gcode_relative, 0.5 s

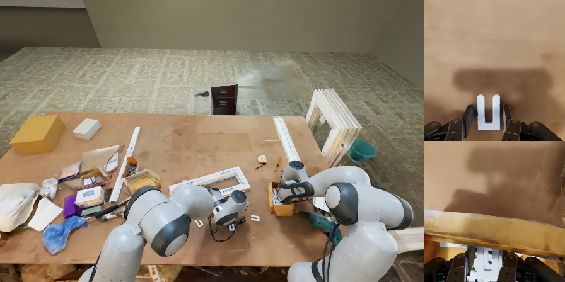R 510 -445 33, 0 -10 -100, -100 -1 0, 38. L 349 -103 13, 0 0 -100, 2 -100 0, 44. Camera -49 50 1151, 69 -4 -73, -3 -100 2

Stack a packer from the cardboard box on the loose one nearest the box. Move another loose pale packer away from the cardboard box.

T1 G91 G1 X2.2 Y-0.3 Z0.2 A-0.3 B-0.2 C0.0 S27.1
T2 G91 G1 X-0.3 Y0.1 Z0.6 A0.0 B0.0 C0.0 S0.4
